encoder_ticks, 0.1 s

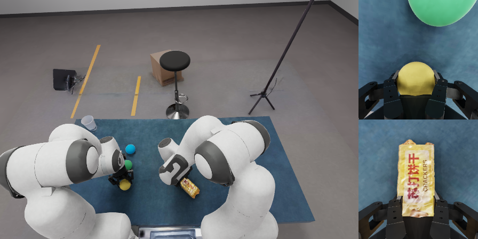R joints 4 15 28 -151 -18 142 139, 274 -69 24, -25 -25 -93, -71 71 0, 41. L joints 4 5 1 -162 -7 147 -49, 271 264 31, -33 -9 -94, 27 -96 0, 49. Camera -90 -65 1069, 62 1 -79, -2 -100 -3
2098,2213,2367,332,1841,3659,3633,41,2092,2104,2058,200,1963,3726,1488,49

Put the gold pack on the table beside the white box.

2098,2213,2367,332,1841,3659,3633,1,2090,2116,2061,210,1968,3728,1487,9
